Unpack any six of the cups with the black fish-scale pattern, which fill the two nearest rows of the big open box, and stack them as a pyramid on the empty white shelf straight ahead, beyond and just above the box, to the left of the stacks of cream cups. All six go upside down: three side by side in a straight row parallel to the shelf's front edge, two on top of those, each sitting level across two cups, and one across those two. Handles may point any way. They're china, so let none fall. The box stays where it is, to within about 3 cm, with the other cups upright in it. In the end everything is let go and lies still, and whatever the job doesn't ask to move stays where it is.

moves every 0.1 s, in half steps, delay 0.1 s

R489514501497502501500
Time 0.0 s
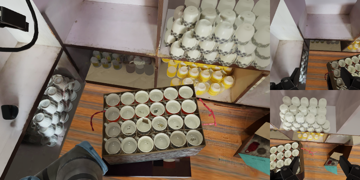C563 R600584317505587548599500490088 L419581338503586551599503488087

R477530499
R450568498491504501500
R429592497487506502500
R410616499482508504500
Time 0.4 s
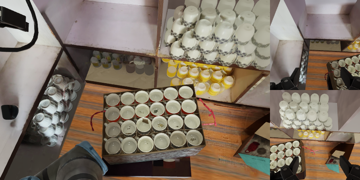C563 R596590316505588546599500489088 L419581338503586551599503488087

R408620498482510504500
R408624498484510505500
R408622498484510503500
R406622498484508503500
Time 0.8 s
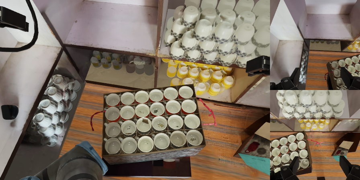C563 R577614316505594535598501482088 L419581338503586551599503488087

R405622499482508504500
R405624499482510504460
R406624498482510504460
R404624497482510502460
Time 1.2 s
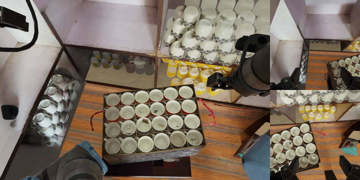C563 R561636316504597524597501476079 L419581338503586551599503488087

R406622498482508504460
R406624498482508504462
R406624498482508504470
R404624497482510504483
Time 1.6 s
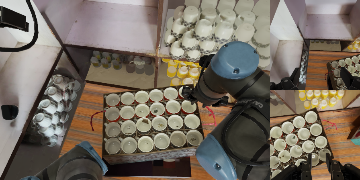C563 R543658315503599512596501471026 L419581338503586551599503488087

R406624498482510504500
R406624496482510504500
R406624496482508502500
R416606499486508504500
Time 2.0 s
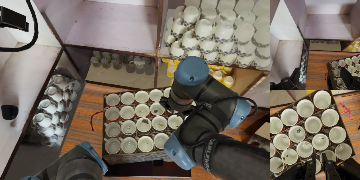C563 R527681315501600501594499465017 L419581338503586551599503488087

R429590499489506502500
R460550501493504502500
R477526499
R496504501
